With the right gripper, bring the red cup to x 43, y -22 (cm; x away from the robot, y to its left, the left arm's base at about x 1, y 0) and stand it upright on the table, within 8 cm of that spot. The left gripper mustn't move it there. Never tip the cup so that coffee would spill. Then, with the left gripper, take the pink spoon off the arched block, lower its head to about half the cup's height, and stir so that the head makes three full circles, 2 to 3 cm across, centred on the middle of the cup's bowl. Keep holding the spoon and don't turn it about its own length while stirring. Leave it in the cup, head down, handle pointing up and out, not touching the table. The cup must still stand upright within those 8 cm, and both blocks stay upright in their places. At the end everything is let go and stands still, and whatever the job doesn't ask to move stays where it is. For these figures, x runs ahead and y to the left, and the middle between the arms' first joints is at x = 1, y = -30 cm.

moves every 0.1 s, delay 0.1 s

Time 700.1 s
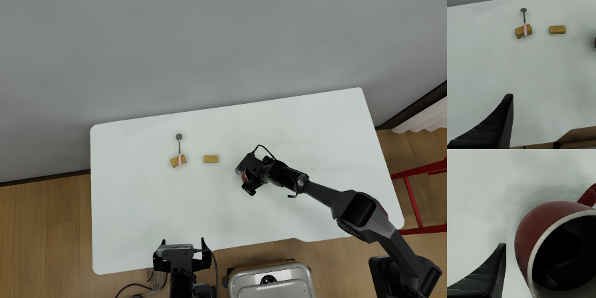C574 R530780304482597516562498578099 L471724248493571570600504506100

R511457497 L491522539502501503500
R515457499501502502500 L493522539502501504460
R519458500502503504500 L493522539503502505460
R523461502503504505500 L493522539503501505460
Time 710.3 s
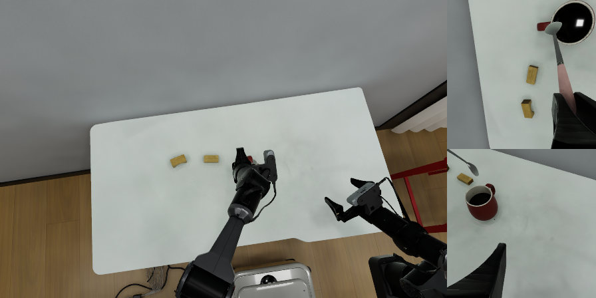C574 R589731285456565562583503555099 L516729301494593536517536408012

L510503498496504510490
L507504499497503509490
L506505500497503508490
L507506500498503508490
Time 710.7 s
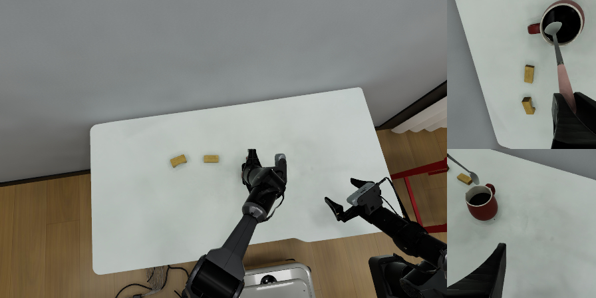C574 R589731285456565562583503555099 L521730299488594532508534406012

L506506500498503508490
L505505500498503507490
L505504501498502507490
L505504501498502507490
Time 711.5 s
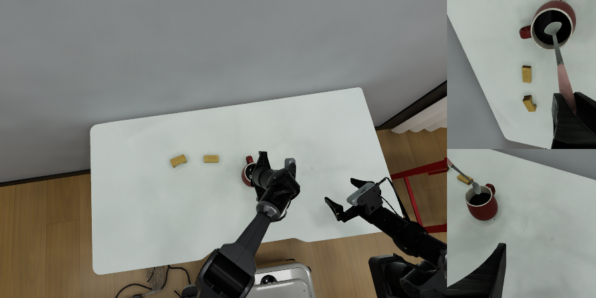C574 R589731285456565562583503555099 L526732298480593530500530405012

L498502503
L498502503
L498501502
L498500502
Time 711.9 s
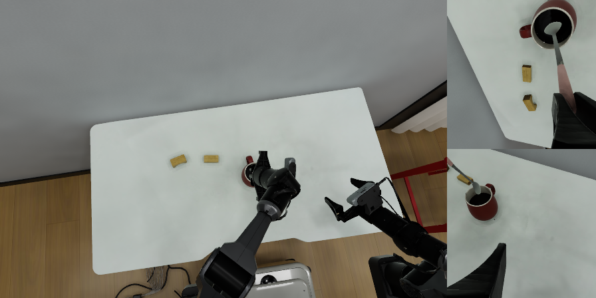C574 R589731285456565562583503555099 L526733298479593529499530405012

hold
hold
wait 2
L490505504496503503490
L480509507492505505490
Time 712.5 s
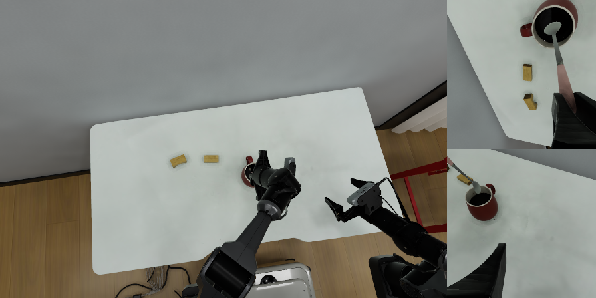C574 R589731285456565562583503555099 L525733298478593529498530405012

L485521512490507506490
L494531515489506506490
L501539513491504504490
L503543510493503502490
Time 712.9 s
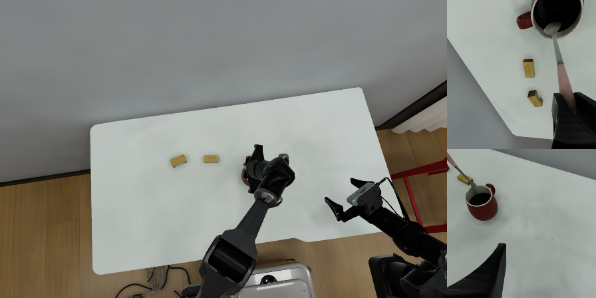C574 R589731285456565562583503555099 L521740303473594523489520403012

L499536506496501500490
L498529505
L500516500
L500509494
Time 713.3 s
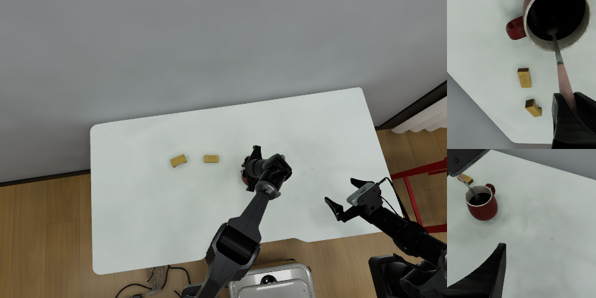C574 R589731285456565562583503555099 L520751305470594517487514402012

L502505490
L506500490
L512497493
L515496495
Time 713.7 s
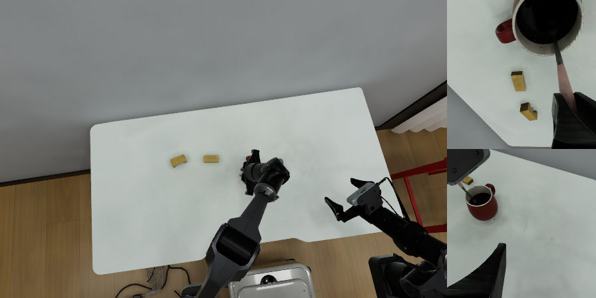C574 R589731285456565562583503555099 L520754302470594516488513402012

L516497499
L516497502
L514497507
L511498508
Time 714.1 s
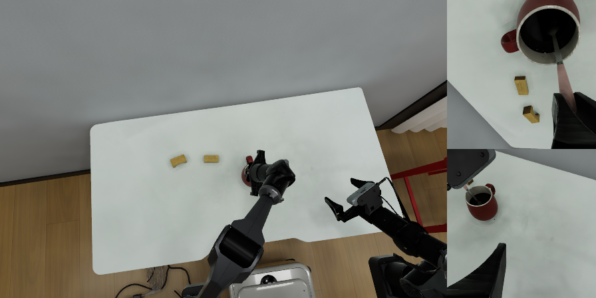C574 R589731285456565562583503555099 L524753302472594519487515402012

L506500508
L502500509
L497501507
L492501506
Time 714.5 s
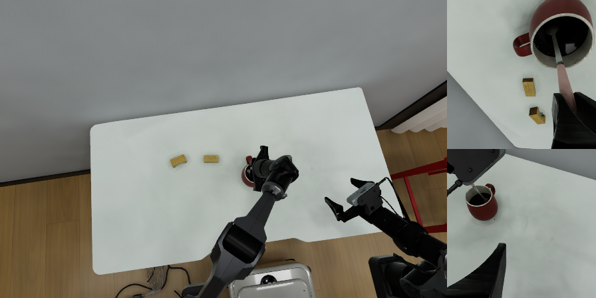C574 R589731285456565562583503555099 L526752306472594520486517402012

L489501503
L488501500
L489501496
L490501492
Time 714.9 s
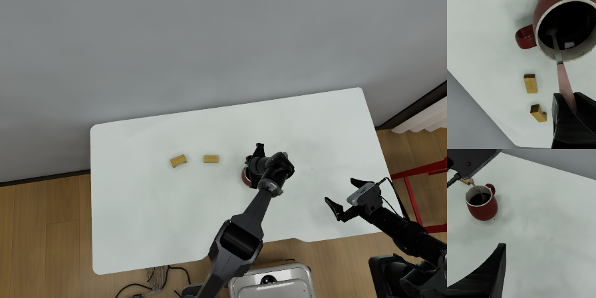C574 R589731285456565562583503555099 L522753307471594518487515402012

L494499490
L498498490
L503498490
L507498490
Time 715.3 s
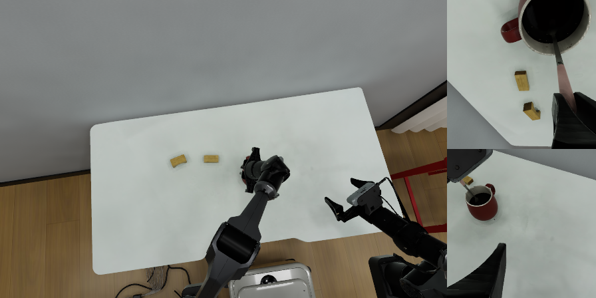C574 R589731285456565562583503555099 L519753303470594516487513402012

L512497492
L515497494
L516497499
L516497502
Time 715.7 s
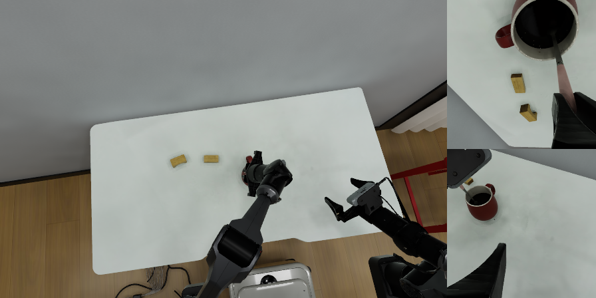C574 R589731285456565562583503555099 L522753301471594517487513402012

L514497508
L511499509
L506500508
L502500508
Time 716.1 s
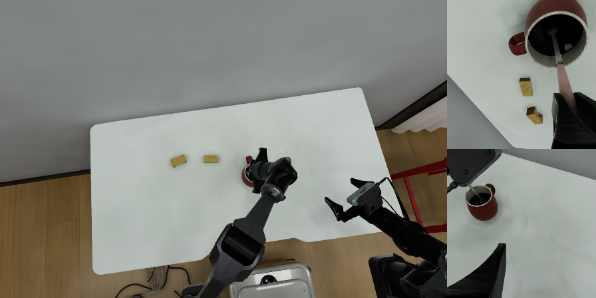C574 R589731285456565562583503555099 L526752304472594520487517402012

L497500507
L493501507
L489501503
L487501500
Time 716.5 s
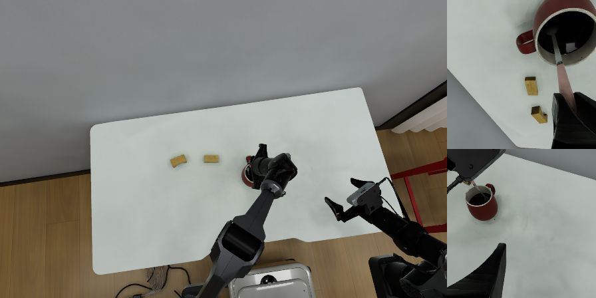C574 R589731285456565562583503555099 L525752307472594520486517402012

L489502495
L490501492
L495499490
L498497490
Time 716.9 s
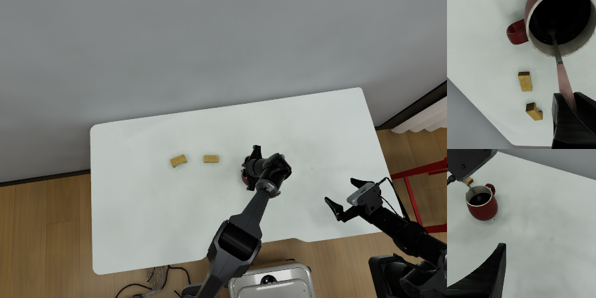C574 R589731285456565562583503555099 L520754305470594516487513402012

L503497490
L507497490
L512498492
L515497494
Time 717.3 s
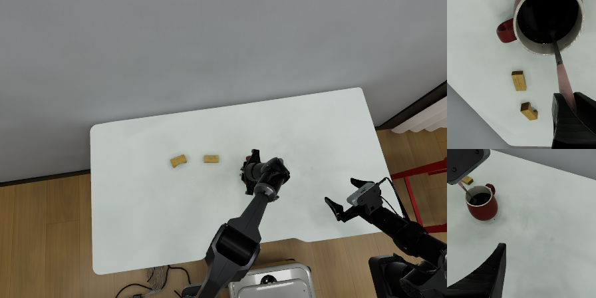C574 R589731285456565562583503555099 L520753302470594516488513402012

L516497499
L516497502
L514497507
L511499508
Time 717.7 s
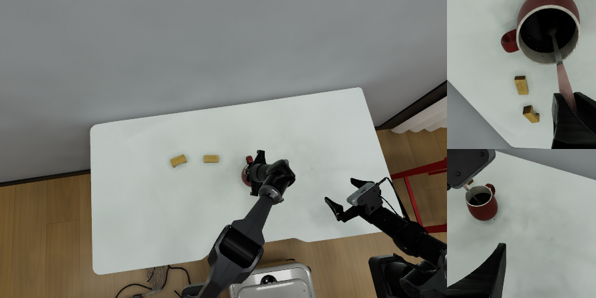C574 R589731285456565562583503555099 L524752302472594519487515402012

L506500509
L502500509
L497501507
L492501506
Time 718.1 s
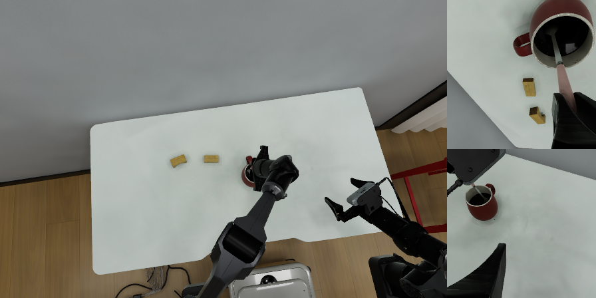C574 R589731285456565562583503555099 L526752306472594520486517402012

L489501503
L488501500
L489501496
L491501492
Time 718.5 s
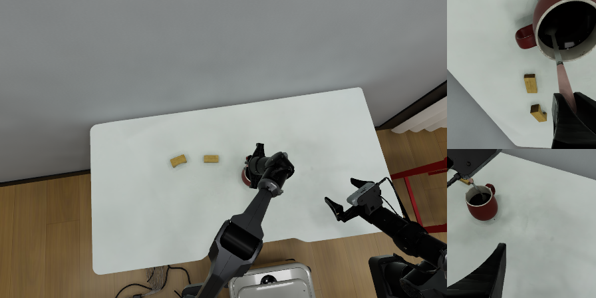C574 R589731285456565562583503555099 L522753307471594518487515402012

L495499490
L498498489
L503498490
L507498490
